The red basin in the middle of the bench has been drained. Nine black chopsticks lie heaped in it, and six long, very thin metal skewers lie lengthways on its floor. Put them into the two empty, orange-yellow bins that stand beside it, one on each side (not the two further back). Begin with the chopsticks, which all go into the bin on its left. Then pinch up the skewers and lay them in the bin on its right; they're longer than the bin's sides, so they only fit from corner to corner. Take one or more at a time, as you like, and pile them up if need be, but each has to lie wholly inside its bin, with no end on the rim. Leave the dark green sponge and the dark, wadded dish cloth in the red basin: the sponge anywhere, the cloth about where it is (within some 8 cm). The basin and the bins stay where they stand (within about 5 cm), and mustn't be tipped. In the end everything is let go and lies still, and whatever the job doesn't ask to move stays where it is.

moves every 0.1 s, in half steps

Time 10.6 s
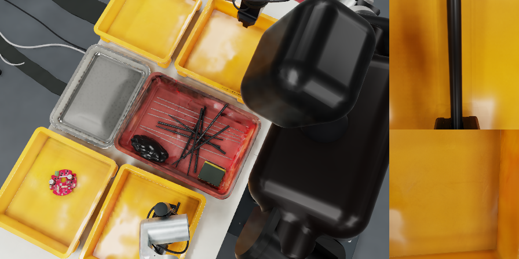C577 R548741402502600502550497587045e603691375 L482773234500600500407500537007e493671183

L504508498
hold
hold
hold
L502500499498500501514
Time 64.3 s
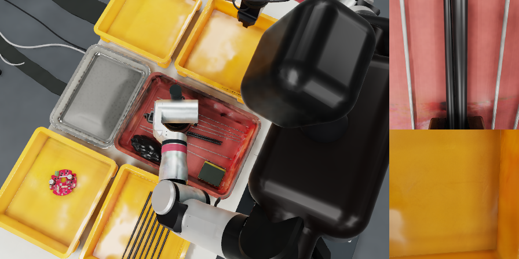C577 R548741402502600502550497587045e603691375 L488776313500600501529499596014e493693251

L500500500500500500494
L500500500500500500495
L500500500500500500505
L500486500
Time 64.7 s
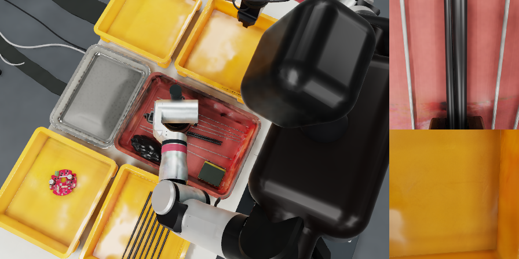C577 R548741402502600502550497587045e603691375 L488776313500600500529500596013e492693251

L500470500
L499442503
L495422504
L494410505
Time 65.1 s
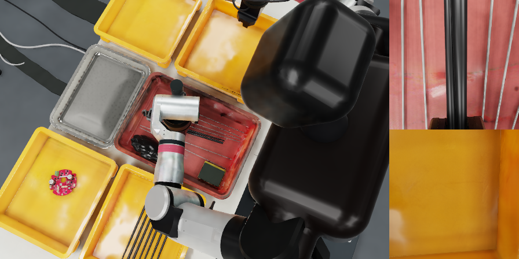C577 R548741402502600502550497587045e603691375 L488764312500600500529500596013e489690249

L494406505
L494428507
L495450504
L498476501
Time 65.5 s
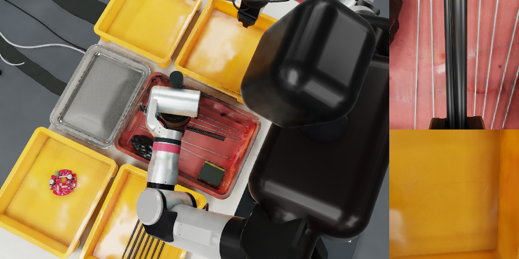C577 R548741402502600502550497587045e603691375 L488751312500600500529500596013e485686248

L495490504
L497496503
L497496503
L499498503
L499498503
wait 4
L491490486
L486480474
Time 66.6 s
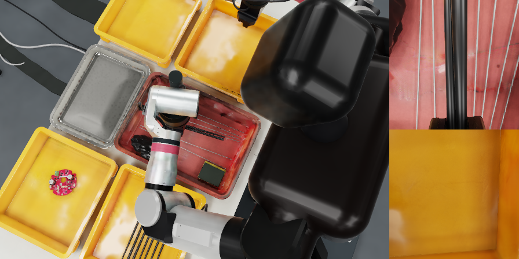C577 R548741402502600502550497587045e603691375 L487749311499600501530499596013e484685245

L469482437
L458488409
L445498385497474499500e473478389
L444502378499452498500e486478383
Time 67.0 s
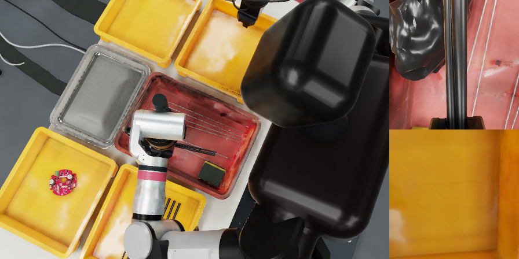C577 R548741402502600502550497587045e603691375 L478746293500600501517499599013e479683229

L443502381498436501500
L450504387497424499500
L454504396499424498500
L456504399499424498500
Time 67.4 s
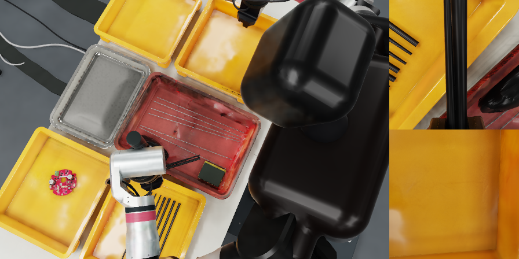C577 R548741402502600502550497587045e603691375 L466746271500600500463499593013e481680208

L457502403499424498500
L457502401499424498500
L452502392497424499500
L448504383497424499500
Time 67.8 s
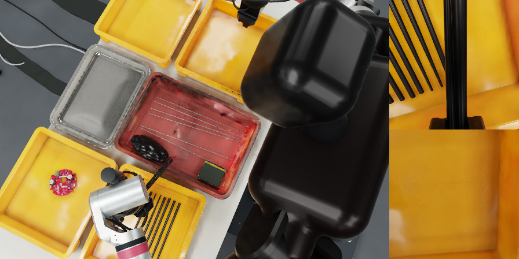C577 R548741402502600502550497587045e603691375 L456746251500600501419500558013e486675194

L447516379498444501500
L448528378498464501500
L459562398497482499500
L469592418499494498500
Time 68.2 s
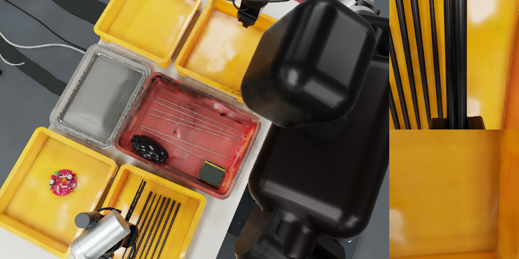C577 R548741402502600502550497587045e603691375 L445755229499600500408499538013e491673187

L490602454e518554520
L501596478e515558533
L504570498
L504546498
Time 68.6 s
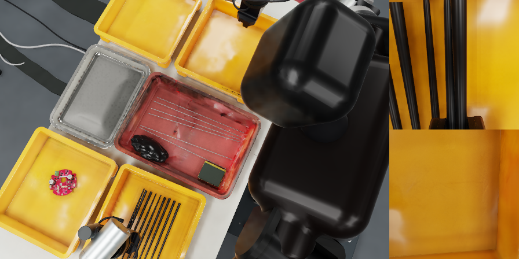C577 R548741402502600502550497587045e603691375 L444772225500600500407500537014e493682191

L499520503
L503508501
hold
hold
hold
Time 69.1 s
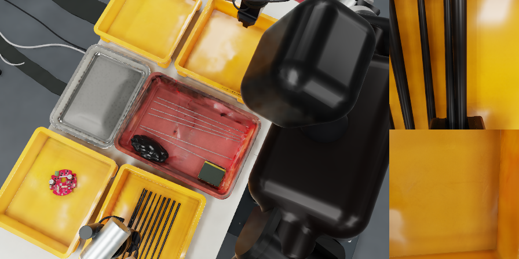C577 R548741402502600502550497587045e603692375 L444773225500600500407500537014e493683192

R489502485 L500500500498502501514
R479504468 L500498500498502501507
R457506440498496501500e486498509 L501482502
R442508421498494501500e475496514 L499468498
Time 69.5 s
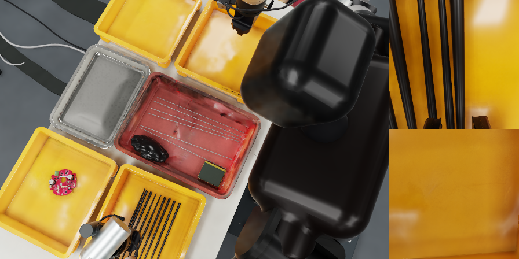C577 R542743393502600501550498586045e600693375 L445771225500600500408500538021e493681191

R432510406500490500500 L498438496500498500509
R426510397501488502500 L500416496500498500509
R421510391499488503492e433516498 L496408495500528500515
R422510393499488503492e425508499 L498414492498554501511
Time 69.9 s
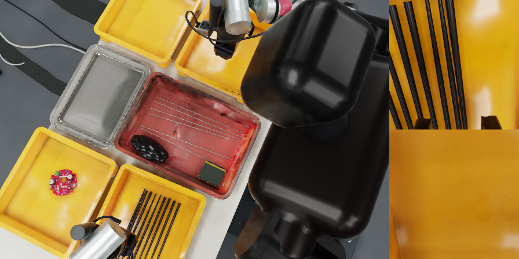C577 R527745372502600502545498589040e588696374 L445755225501600500414500551036e492673186

R423510395499486503493 L494422487499566503511
R424512392498488501500 L492430484498574501506
R424512392498490501500e408506477 L491452476497556499500e500470485
R423510395498490501500e405502471 L486468474500536500500e504482489
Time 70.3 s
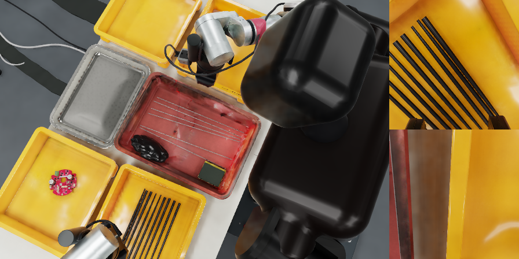C577 R511748350501600500538499593035e570698369 L443743222500600500446500584044e490665182

R423510395499490503500 L493488479500514500500
R422512393499490503500 L498496490
R427530395498492501500
R430544400e418486447
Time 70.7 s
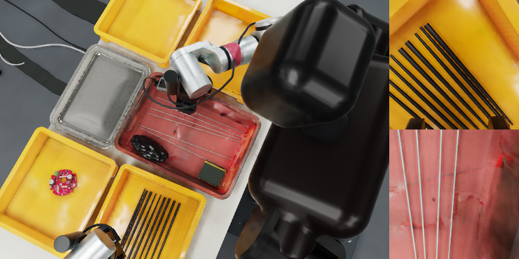C577 R496753329500600499533501594035e554699358 L442742221500600500448500586044e491664181

R451566428e440484461
R466578456
R486568480
R496546491
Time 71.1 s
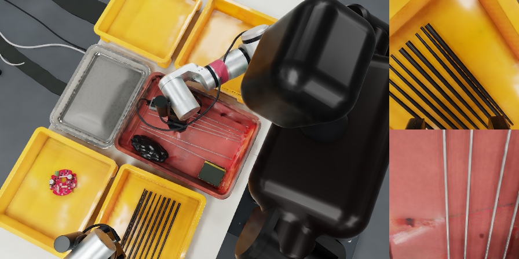C577 R490767320500600499533501595035e547698351 L442742221500600500448500586044e491664181

R500522500
R502508499e495496504
Re494494505
hold
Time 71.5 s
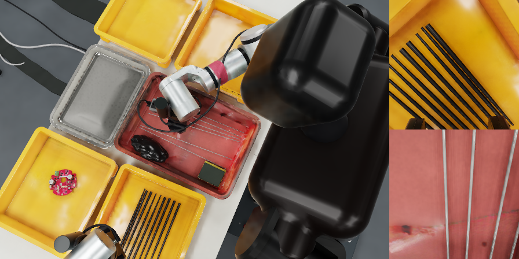C577 R490769320500600500532500595035e546698351 L442742220500600500448500586044e491664181

hold
hold
R500506500
R500514500
R499518498
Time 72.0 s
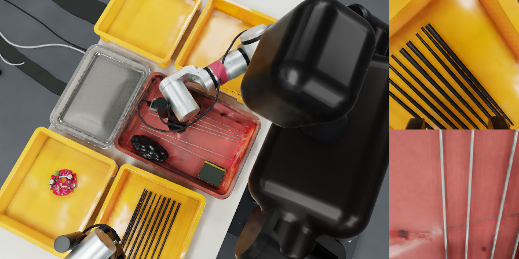C577 R490770321500600500533500594035e546698350 L442742220500600500448500586044e491664181

R501518497
R502518499
R502520499e495494503
R502520499e492494502
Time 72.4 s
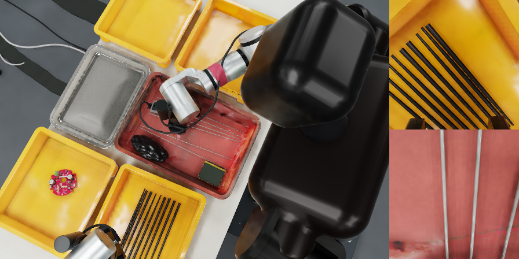C577 R490774320500600499533501594035e546698350 L442742220500600500448500586044e491664181

R499518503
R501514502
R501508497
R501506497
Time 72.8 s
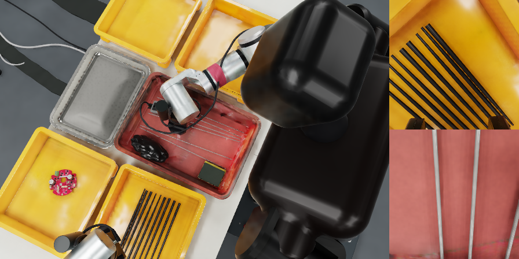C577 R490776321500600500533500594035e545697349 L442742220500600500448500586044e491664181

R501508497
R501510497
R500500500
hold
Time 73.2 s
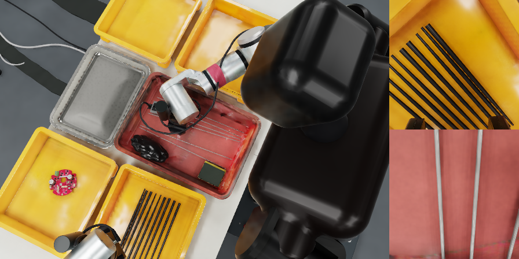C577 R490776321500600500533500594035e545697349 L442742220500600500448500586044e491664181

hold
hold
R500504500500500500495
R500506500500500500495
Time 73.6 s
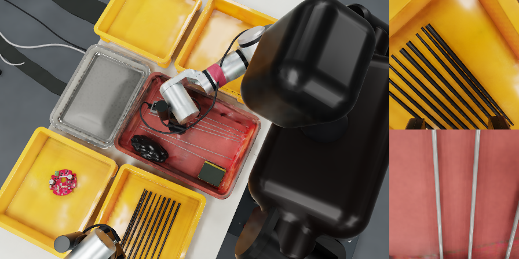C577 R490776321500600500533500594033e545697349 L442742220500600500448500586044e491664181

R499504498500500500490
R501504497500500500490
R501502497500500500490
R503502497500500500490
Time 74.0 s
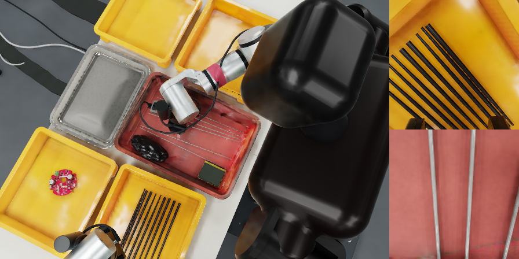C577 R490776321500600500533500594020e545697349 L442742220500600500448500586044e491664181

R503500497499500498490
R503500497499500498491
R501500497498500501493
R500500496498500501495
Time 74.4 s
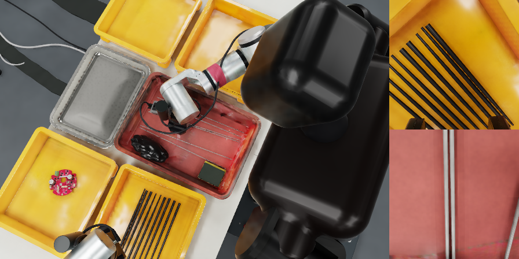C577 R490776321500600500533500595006e545697349 L442742220500600500448500586044e491664181

R501500497500500500495
hold
R500484500
R500468500
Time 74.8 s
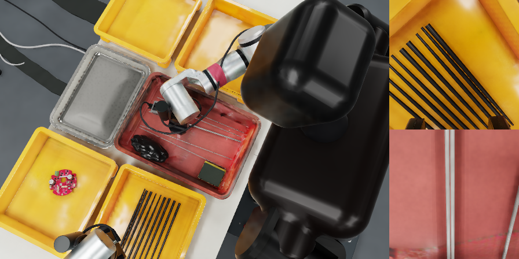C577 R490775321501600500533500595004e545697350 L442742220500600500448500586044e491664181

R496438502500500500505
R496418502
R492404502
R494400501e482466537
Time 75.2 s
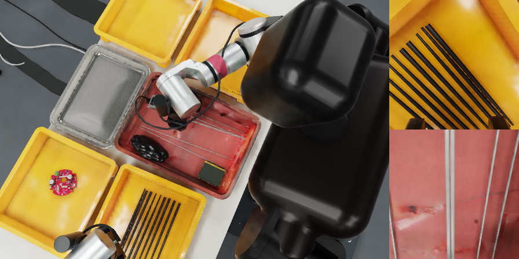C577 R491758320502600500533500594004e544694355 L442742220500600500448500586044e491664181

R494422501e480466533
R495448504
R499476503
R496490502
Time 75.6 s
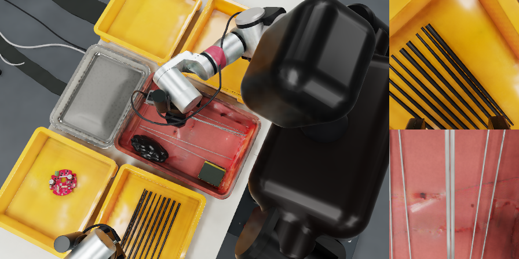C577 R490749321501600500533500595004e541690359 L442742220500600500448500586044e491664181

hold
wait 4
R503484507
R508466516
R525464554
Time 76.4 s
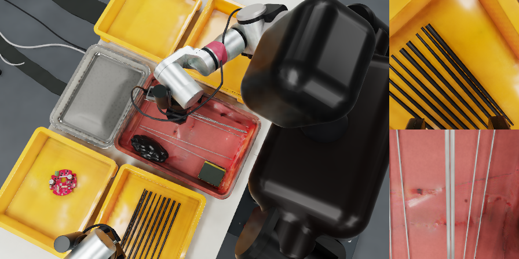C577 R492744324501600500532500595004e543688363 L442742220500600500448500586044e491664181

R544470585501496502500e545462592
R559488614500480500500e565450611
R561496624502464499500
R567502626502454499500
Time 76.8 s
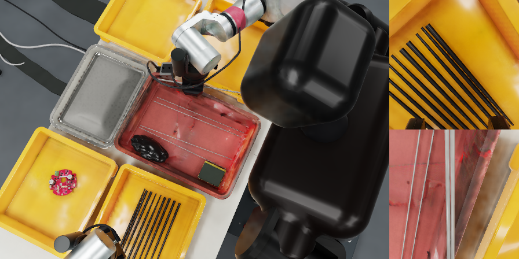C577 R503741346500600499512501599004e556680381 L442742220500600500448500586044e491664181

R567502621501446502500
R568504623502446499500
R568506623502448499500
R562528615502458499500
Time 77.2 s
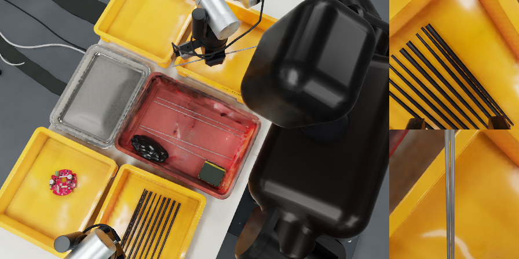C577 R516742370499600499471500596004e574669393 L442742220500600500448500586044e491664181

R558552607502468499500
R547588578501484497500
R535614552
R519616518
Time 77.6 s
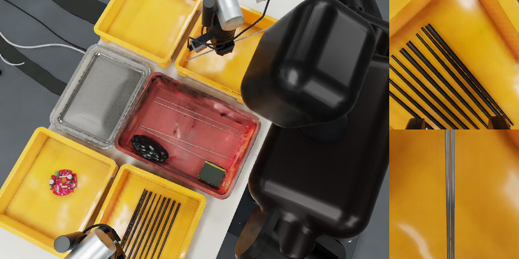C577 R523760385499600500461500592004e581670393 L442742220500600500448500586044e491664181

R511606504
R505578496
R505554497e496538478
R502526499e500522487
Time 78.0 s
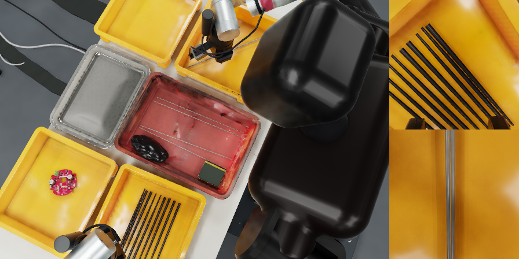C577 R523774385500600500461500592005e579679389 L442742220500600500448500586044e491664181

R504510498
hold
hold
hold
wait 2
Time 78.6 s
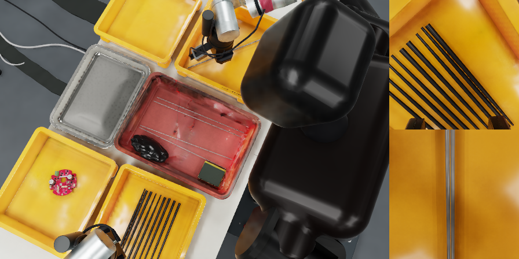C577 R524775385500600500461500592005e579680389 L442742220500600500448500586044e491664181

hold
hold
R500498500500500500520
R500498500500500500520
R499478498500500500512
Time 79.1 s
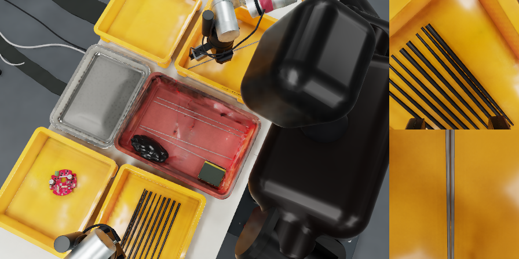C577 R524774385500600500461500592023e579679389 L442742220500600500448500586044e491664181

R499456498
R493424485500504500500
R491400471500506500500
R476406434499516503508
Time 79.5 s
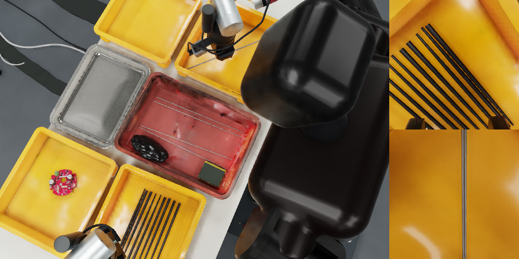C577 R523758380501600500466500594025e580674392 L442742220500600500448500586044e491664181

R467424405501526502508
R460458380499528503510
R456484371499532503507e445568453
R460496362498536501509e436576437
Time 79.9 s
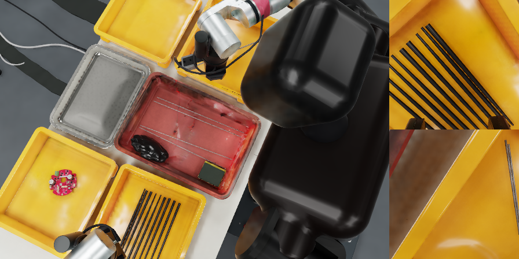C577 R516751356501600501492499600038e571681386 L442742220500600500448500586044e491664181

R455496360497540503506
R457496364499538503500
R459498363498536501500
R459498363498534501500
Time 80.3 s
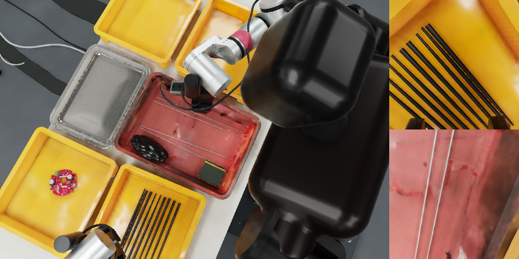C577 R507751329500600501522500598042e557693369 L442742220500600500448500586044e491664181

R460500365498532501500e419514414
R462516370498526501500e423502414
R463532376500518500500
R474560406500508500500
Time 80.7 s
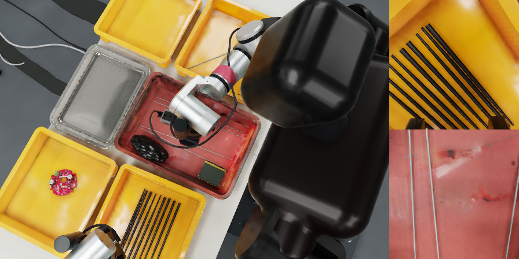C577 R499756303499600500539501592042e544695352 L442742220500600500448500586044e491664181

R483580435
R495570474e487498471
R501550488e488494488
R497524503
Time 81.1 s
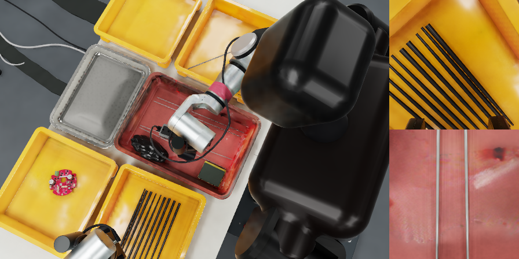C577 R498769297499600500540500592042e541696344 L442742220500600500448500586044e491664181

R501508502
hold
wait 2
R499506498
R499512498
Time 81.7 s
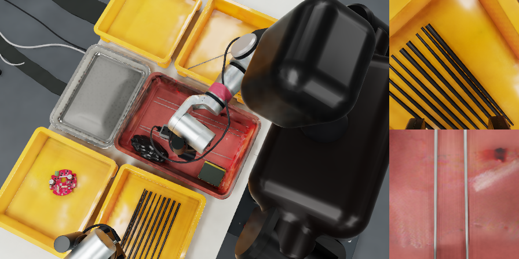C577 R498770297499600500539500592042e541696344 L442742220500600500448500586044e491664181

R500514500
R501516502
R503518501
R502518499e491492500
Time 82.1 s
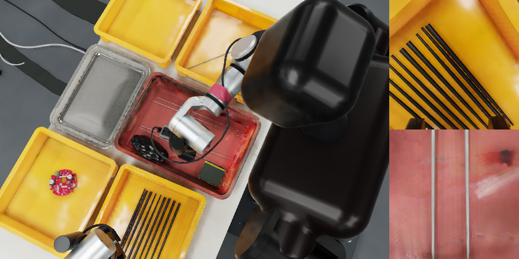C577 R498774297500600500539501592042e542697343 L442742220500600500448500586044e491664181

R502516499e488490499
R498514505
R500512504
R500510500
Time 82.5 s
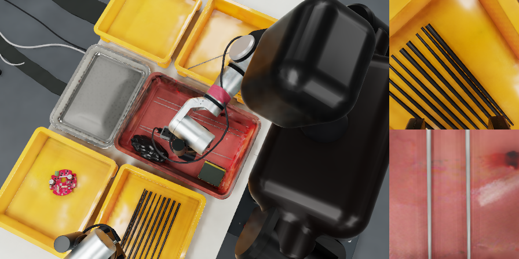C577 R498776297499600500539500592042e540696343 L442742220500600500448500586044e491664181

R499506498
hold
hold
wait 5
R501502502500500500495
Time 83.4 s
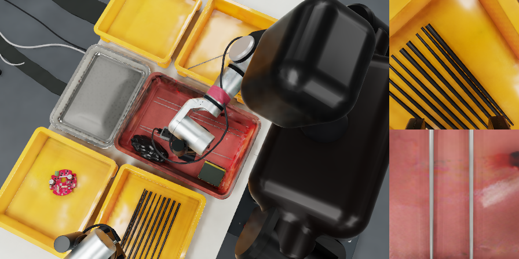C577 R498776297500600500539500592042e540696343 L442742220500600500448500586044e491664181

R501504502500500500495
R500504500500500500490
R500502500500500500490
R502502499499500498490
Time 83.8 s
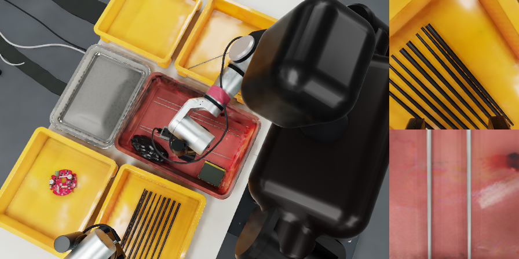C577 R498776298500600500539500592032e540696343 L442742220500600500448500586044e491664181

R502502499499500498490
R501502497500500500490
R503500497498500501490
R503500497498500501490
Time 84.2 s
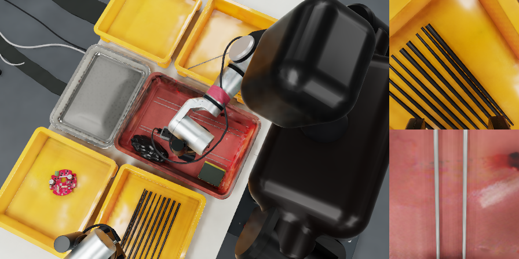C577 R498776297500600500539500592018e540696343 L442742220500600500448500586044e491664181

R503500501500502500491
R501500502500502500493
R501500502500500500494
R501500502500500500495
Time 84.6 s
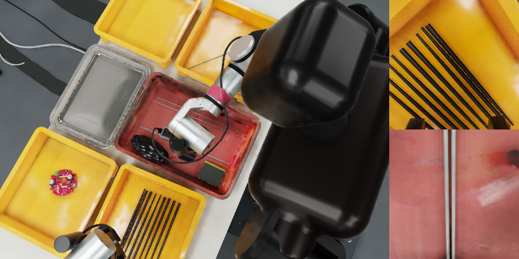C577 R498776297500600500539500592005e540696343 L442742220500600500448500586044e491664181

R500500500500500500495
hold
hold
R500484500
R500468500500500500505
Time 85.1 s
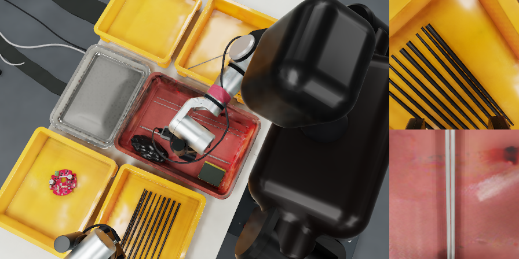C577 R498774297500600500539500592004e540695344 L442742220500600500448500586044e491664181

R498440501
R496418502
R494406501e473466528
R496402500e469460528
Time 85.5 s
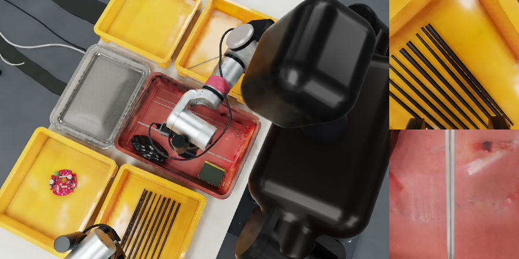C577 R499758297501600500540500592004e537691349 L442742220500600500448500586044e491664181

R494424501
R496448500
R498476501
R498492501e489486505
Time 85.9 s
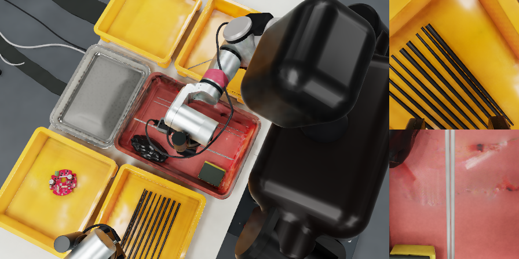C577 R498749297500600500539500592004e534687351 L442742220500600500448500586044e491664181

Re491488504
hold
hold
hold
R503482507
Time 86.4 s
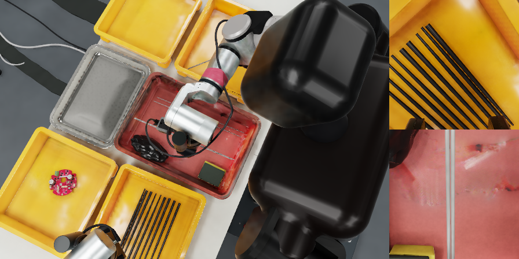C577 R498748298500600500539500592004e534686353 L442742220500600500448500586044e491664181

R508464516
R522464556500498500500
R537470591500496500500e528462595
R550486618502488499500e549454616
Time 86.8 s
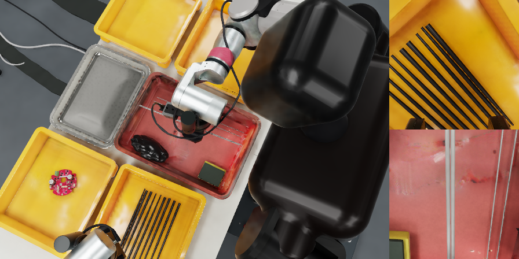C577 R504742311500600499536501593004e539681366 L442742220500600500448500586044e491664181

R552494628503478501500
R558500630502474499500
R557500628502470499500
R558502630502468499500
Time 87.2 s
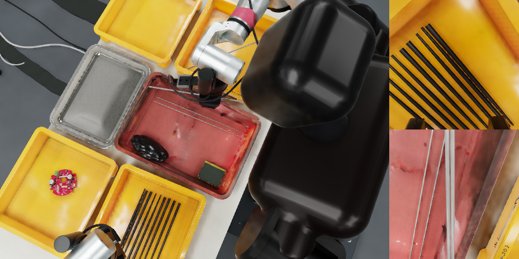C577 R515741336499600500513500599004e555671386 L442742220500600500448500586044e491664181

R559502629502468499500
R559500629502466499500
R559500629501466497500
R560502631501468497500e598430527
